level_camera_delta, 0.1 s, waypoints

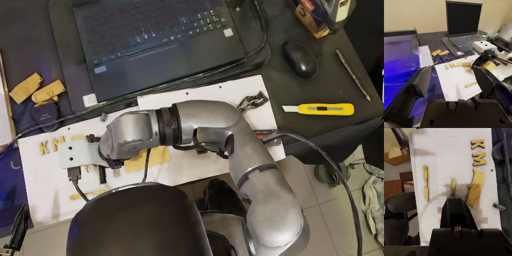R -198 704 88, -48 87 -10, -19 2 98, 1. L -328 588 -5, 11 28 95, 99 -4 -10, 80. Camera 736, 0 97 22, 100 0 0

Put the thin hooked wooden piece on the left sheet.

R497510495501498501499 L500500500500500500500
